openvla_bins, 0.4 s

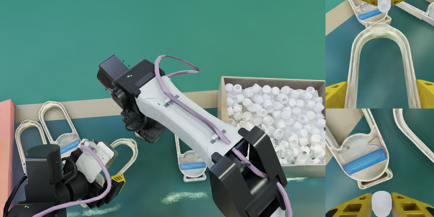R -34 49 801, 6 36 93, 76 59 -28, 19. L -126 134 763, 51 -21 84, 75 59 -30, 68. Camera 806, 0 -45 -90

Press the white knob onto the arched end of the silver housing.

124 126 130 128 132 131 16 128 128 128 128 128 128 147
